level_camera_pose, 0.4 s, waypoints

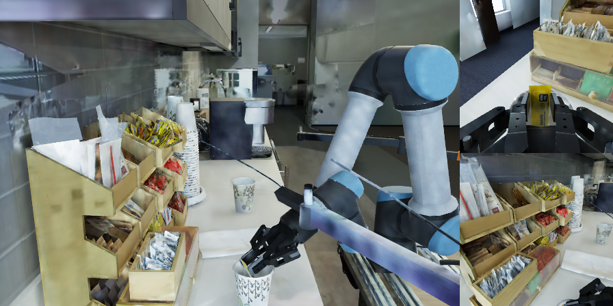R 48 416 745, -79 47 -40, -46 0 89, 27. Camera 542, 0 23 97, 100 0 0
R512604436421547460454500589027

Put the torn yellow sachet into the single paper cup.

R512605436421547460454500589042
